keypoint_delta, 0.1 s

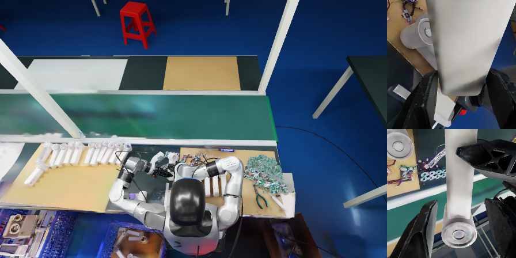R -119 958 412, -44 76 47, -89 -45 -11, 46. L -144 1004 386, 83 55 -10, 42 -73 -54, 43. Camera 1132, -2 84 55, 100 2 0

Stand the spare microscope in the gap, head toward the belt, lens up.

R494512509505501502497497501 L500500500482531523518469477
